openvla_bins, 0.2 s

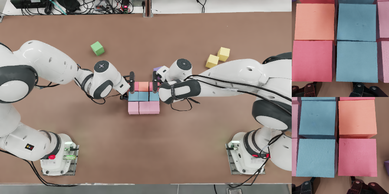R 93 -21 1081, -22 36 91, 0 -93 37, 56. L -116 -22 1095, 24 33 91, 0 94 -34, 55. Camera 1039, -1 -35 -94

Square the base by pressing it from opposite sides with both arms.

128 128 128 128 128 128 164 128 128 128 128 128 128 162
